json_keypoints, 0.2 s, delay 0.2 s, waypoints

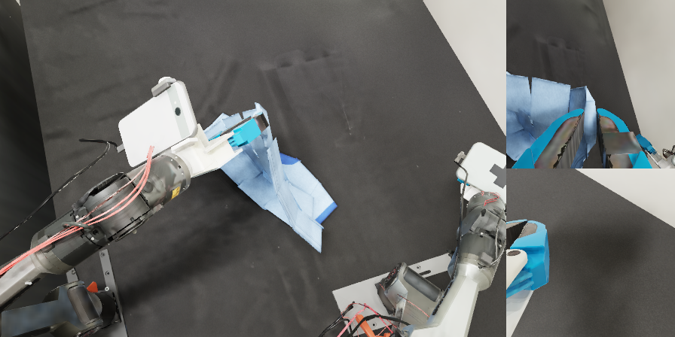R 234 -509 88, 51 -49 -70, -67 -74 4, 0. L 279 -34 320, 60 -54 -59, -3 -75 66, 10. Camera -23 -18 952, 33 -1 -94, -6 -100 -1
{"right": {"points": [172.9, -449.6, 172.6, 241.1, -501.6, 88.0, 227.7, -516.5, 88.7]}, "left": {"points": [207.1, 30.5, 391.0, 278.8, -45.4, 329.9, 279.6, -22.5, 310.0]}}

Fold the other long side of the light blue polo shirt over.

{"right": {"points": [172.4, -450.6, 172.4, 241.2, -501.5, 87.6, 228.0, -516.5, 88.3]}, "left": {"points": [198.1, -12.9, 432.5, 262.1, -102.3, 383.2, 264.9, -87.1, 365.0]}}
